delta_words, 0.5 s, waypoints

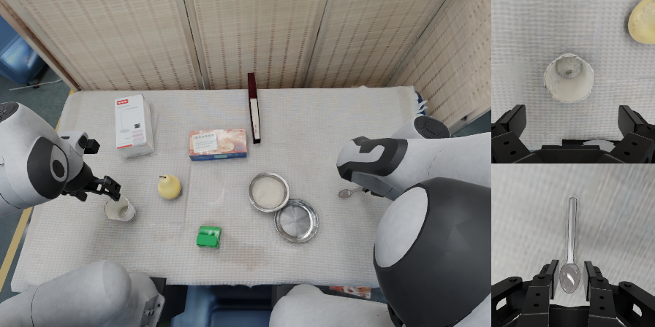R 355 776 267, 0 100 0, 30 0 -95, 25. L -400 680 198, 4 99 -15, 100 -4 -1, 85. Camera 859, -1 92 40, 100 2 0

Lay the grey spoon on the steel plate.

R right 8 down 49 away 4 tipaway 0 open 1 L left 2 up 2 away 2 tipleft 1 close 1
